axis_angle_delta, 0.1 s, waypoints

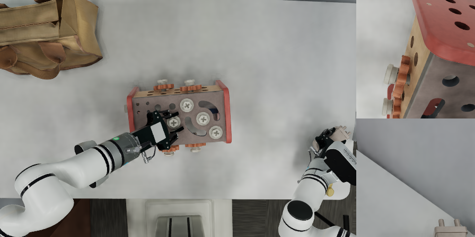R 332 -429 62, 39 -60 -70, -74 -66 15, 36. L 390 13 175, 22 -63 -75, 95 32 1, 31. Camera 489 4 858, -13 0 -99, 0 -100 0

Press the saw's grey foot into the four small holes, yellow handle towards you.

right position: 0.0 0.0 0.0; rotation: 0.44 -0.40 0.80 0.1; gripper: 1.8
left position: 0.0 0.1 -0.2; rotation: 0.89 0.45 0.05 1.0; gripper: 1.8
